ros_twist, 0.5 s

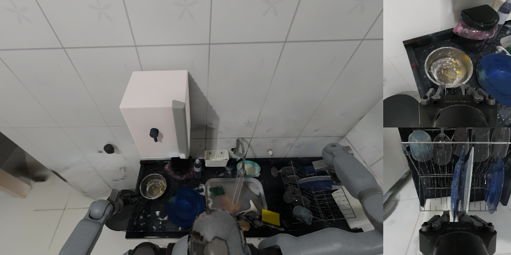R 366 -696 332, -2 -45 -89, 100 -7 1, 17. L 353 404 176, 53 -33 -78, -42 -90 9, 35. Camera -67 41 1305, 65 3 -76, 1 -100 -3

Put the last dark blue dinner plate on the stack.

right_twist: {linear: {x: 0.001, y: 0.001, z: -0.002}, angular: {x: 0.01, y: 0.00, z: 0.01}}
right_gripper: {position: 0.000}
left_twist: {linear: {x: 0.000, y: 0.000, z: 0.000}, angular: {x: 0.00, y: 0.00, z: 0.00}}
left_gripper: {position: 0.036}
